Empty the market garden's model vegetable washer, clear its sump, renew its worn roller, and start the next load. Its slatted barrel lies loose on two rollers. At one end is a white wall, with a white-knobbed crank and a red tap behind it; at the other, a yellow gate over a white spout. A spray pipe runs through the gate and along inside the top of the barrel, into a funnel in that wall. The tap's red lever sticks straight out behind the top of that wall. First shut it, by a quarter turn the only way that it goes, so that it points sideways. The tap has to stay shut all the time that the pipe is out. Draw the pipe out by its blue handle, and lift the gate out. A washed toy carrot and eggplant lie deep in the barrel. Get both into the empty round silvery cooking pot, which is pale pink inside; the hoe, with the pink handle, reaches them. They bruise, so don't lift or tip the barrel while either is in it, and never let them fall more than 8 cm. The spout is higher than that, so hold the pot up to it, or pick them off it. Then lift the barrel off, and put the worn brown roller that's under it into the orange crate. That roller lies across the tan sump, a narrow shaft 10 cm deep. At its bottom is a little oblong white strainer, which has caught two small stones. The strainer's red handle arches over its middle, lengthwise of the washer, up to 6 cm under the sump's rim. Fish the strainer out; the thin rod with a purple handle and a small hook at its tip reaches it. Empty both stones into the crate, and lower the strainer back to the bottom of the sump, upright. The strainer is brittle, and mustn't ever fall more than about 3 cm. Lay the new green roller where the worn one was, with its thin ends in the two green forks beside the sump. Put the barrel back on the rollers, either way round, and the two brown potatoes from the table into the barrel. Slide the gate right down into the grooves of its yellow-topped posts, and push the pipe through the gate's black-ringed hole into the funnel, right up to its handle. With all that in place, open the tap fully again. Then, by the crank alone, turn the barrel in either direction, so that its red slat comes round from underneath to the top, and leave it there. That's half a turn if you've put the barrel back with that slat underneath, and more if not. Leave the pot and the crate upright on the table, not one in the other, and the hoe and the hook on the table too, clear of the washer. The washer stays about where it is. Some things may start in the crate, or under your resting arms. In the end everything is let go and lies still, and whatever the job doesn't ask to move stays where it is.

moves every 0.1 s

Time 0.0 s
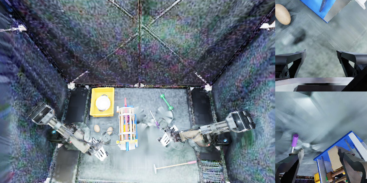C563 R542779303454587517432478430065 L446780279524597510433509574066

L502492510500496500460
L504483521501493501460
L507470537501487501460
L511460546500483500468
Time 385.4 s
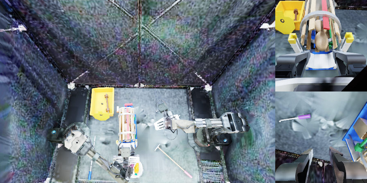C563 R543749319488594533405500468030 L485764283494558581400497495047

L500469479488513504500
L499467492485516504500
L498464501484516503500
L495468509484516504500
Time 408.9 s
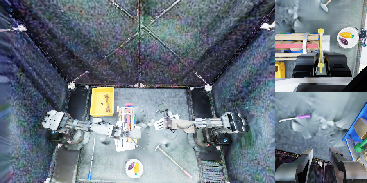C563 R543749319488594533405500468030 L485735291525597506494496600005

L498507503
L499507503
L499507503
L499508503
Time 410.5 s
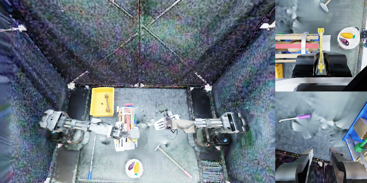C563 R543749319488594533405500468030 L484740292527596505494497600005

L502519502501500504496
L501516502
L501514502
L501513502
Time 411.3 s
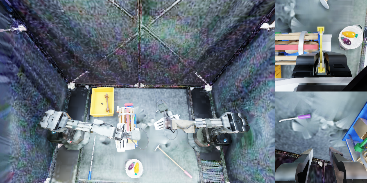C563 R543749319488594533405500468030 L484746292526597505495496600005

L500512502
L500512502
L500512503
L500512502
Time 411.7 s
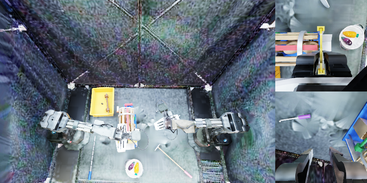C563 R543749319488594533405500468030 L484748292525597505495496600005

L500511502
L500510502
L500508502
L500506502
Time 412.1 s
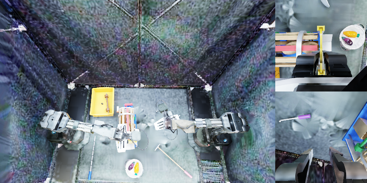C563 R543749319488594533405500468030 L484750292525597505495496600005

L500505502
L500505502
L500505502
L500504502
L500504502
L500504502
L500504502
L500504502
L500504502
L500504502
L500504501500500501522
L500504502500499501522
L500504502500499501516
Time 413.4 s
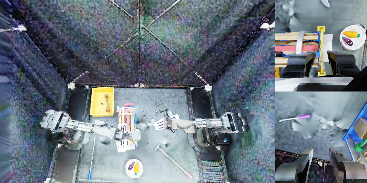C563 R543749319488594533405500468030 L484750292525597505494496600024

L500503501
L500503500
L499503500
L500503500
L500502500
hold
L499489501
L499477501
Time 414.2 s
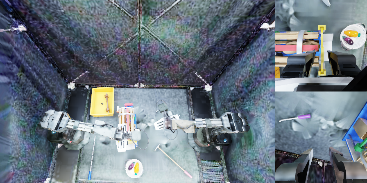C563 R543749319488594533405500468030 L484749292524597506494496600025

L501463500
L501456500
L492466493499495501500
L483478487498490502500
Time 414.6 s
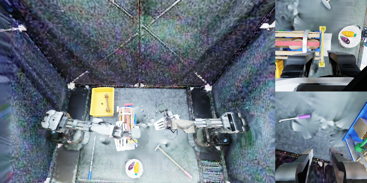C563 R543749319488594533405500468030 L482739292522597506489496599025

L475493479497485504500
L469501473496484503500
L477502481497489502500
L477508482497489503500
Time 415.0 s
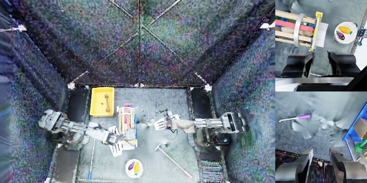C563 R543749319488594533405500468030 L474739285517598506471499596025

L474513481497486504500
L477511483497489503500
L476512480497489503500
L474516479497486503500
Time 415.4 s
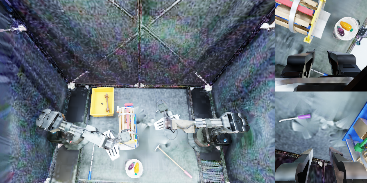C563 R543749319488594533405500468030 L467744279512599505455501589025

L477514482497489503500
L476515480497489503500
L474518479497486503500
L478515483497488503500
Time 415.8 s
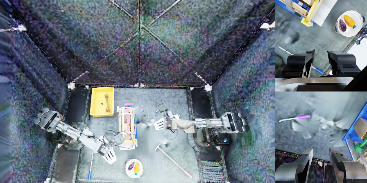C563 R543749319488594533405500468030 L459750272508600503440502580025

L475516481497489503500
L474519480497486503500
L477517482497489503500
L476518481497489503500
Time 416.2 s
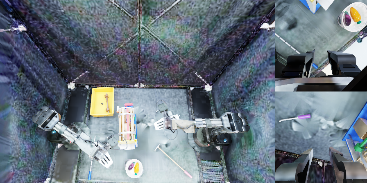C563 R543749319488594533405500468030 L452756266505600500428503569025

L473521481497486504500
L476518483498488503500
L475519481497489504500
L474521481497486504500
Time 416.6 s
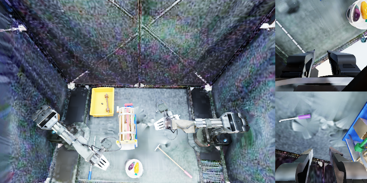C563 R543749319488594533405500468030 L445762260501600497417503555025

L477518483497489503500
L475519482497489503500
L473522481497486504500
L475520484497488504500
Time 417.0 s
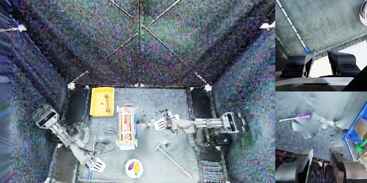C563 R543749319488594533405500468030 L438769253499600493408502540025

L474521483497489504500
L473523482497487504500
L476521484497488504500
L475522484497488504500
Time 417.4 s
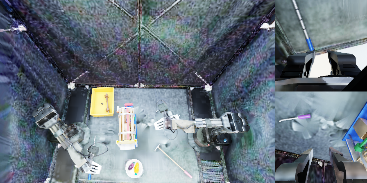C563 R543749319488594533405500468030 L430776247498599488403501525025

L474526483497486504500
L476523485498489504500
L478525487499492504500
L482527491499493504500
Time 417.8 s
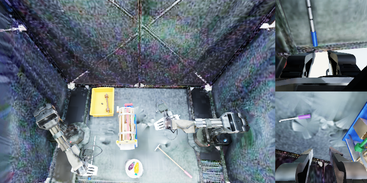C563 R543749319488594533405500468030 L424783242497598483401499511025

L484526493499493503500
L486522494500494503500
L488518496500496503500
L491516498
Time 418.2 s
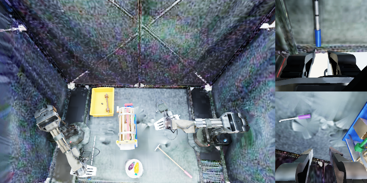C563 R543749319488594533405500468030 L422789240497598480400497504025

L494515500
L495513501
L494512502
L494511502
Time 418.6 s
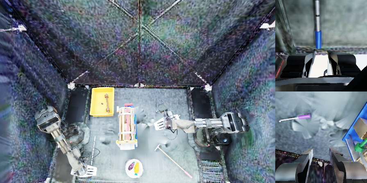C563 R543749319488594533405500468030 L422792240497598480400497503025

L494510501
L494510501
L494509502
L494508502
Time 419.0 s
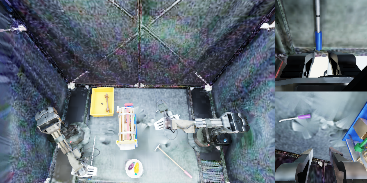C563 R543749319488594533405500468030 L421794239497598480400497503025

L495506502
L495505502
L495504502
L494504502
L495504501
L494504502
L495504501
L495504502
L495504501
L494504502
L494504502
L495504502
L494504502
L495504502
L494504502
L495503501
L495504502
L494504502
L495503501
L494504502
L495504502
L495504502
L494504502
L495504501
L493511501502500501517
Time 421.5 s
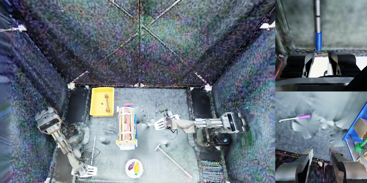C563 R543749319488594533405500468030 L421795239496598480400497503029

L491518500503501502517
L491522500503501502510
L492522501503501502500
L493518501
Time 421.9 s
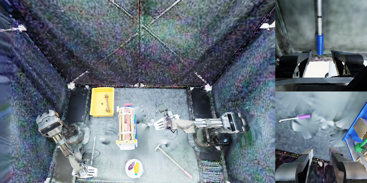C563 R543749319488594533405500468030 L420800239496598481400497504042

L493514501
L494512502
L494511503
L494510503
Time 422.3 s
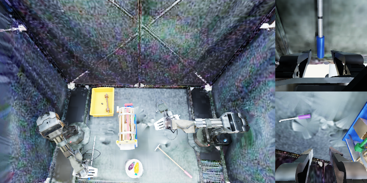C563 R543749319488594533405500468030 L420803238496598481400497503042

L494510502
L494511503
L494510503
L494509503
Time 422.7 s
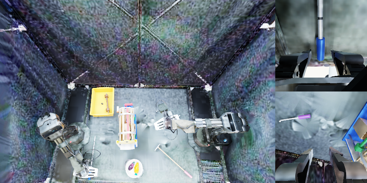C563 R543749319488594533405500468030 L420805238496598481400497503042

L494507503
L494505503
L495505503
L494504503
L494504503
L494503502
L495503503
L495503503
L494503502
L494503502
L494503502
L495503503
L495503503
L495503502
L496503503
L496503503
L496503503
L496503502
L496503503
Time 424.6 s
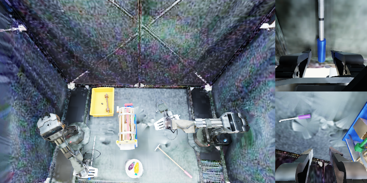C563 R543749319488594533405500468030 L420806239496598482400496503042

L496502502
L497502502
L497502501
L497502501
L497502501
L497502501
L497502501501500501460
L497502501501500501460
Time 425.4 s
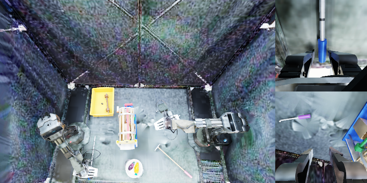C563 R543749319488594533405500468030 L419806239495598482400496503022

L498501501500500501472
L499502502501500501484
L498502502501500501484
L498502501501500500484
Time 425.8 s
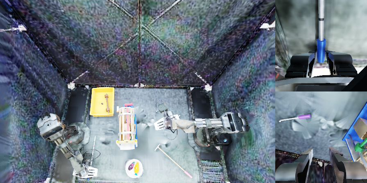C563 R543749319488594533405500468030 L419806239495598482400496504017

L498502502
L499502502
L498502502
L499502502
L498502502
L498502502
L498502502
L499502502
L499502502
L499502502
L499489502
L499477502
L508461495500500499490
L519451485499499497490
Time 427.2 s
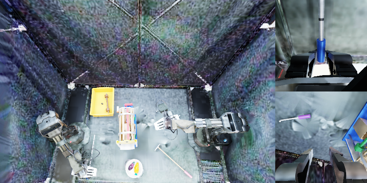C563 R543749319488594533405500468030 L419799239495599484400495505017

L533450475499498494490
L545453471499497492490
L553456467499496490490
L555459466499496490490
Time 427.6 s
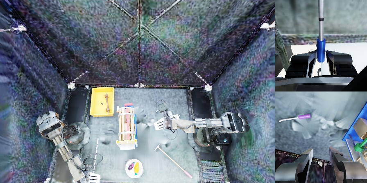C563 R543749319488594533405500468030 L433784229504599484400504503017

L549465470499496491490
L542470475499497492490
L539473478499497492490
L530479483499497494490
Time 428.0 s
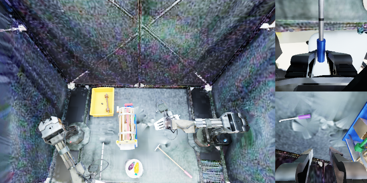C563 R543749319488594533405500468030 L446776221512598485401513500017

L529479483499497494490
L532477482499497493490
L536473480499497492490
L530477484499497493490
